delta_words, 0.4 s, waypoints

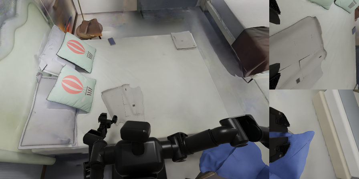R 812 918 -53, 9 70 -71, -97 22 9, 10. L -244 1192 441, 6 60 80, 100 -1 -7, 82. Camera 1394, -1 86 51, 100 2 0

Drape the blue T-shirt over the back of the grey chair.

R left 1 down 65 away 1 tipaway 5 tipleft 4 close 10
